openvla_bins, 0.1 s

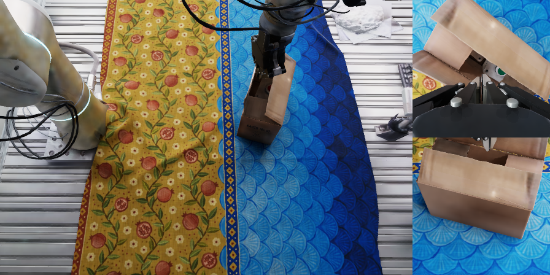R 141 -160 753, 0 37 93, 33 88 -35, 1. Camera 826, 0 -37 -93

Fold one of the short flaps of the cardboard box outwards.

121 126 131 128 126 121 0
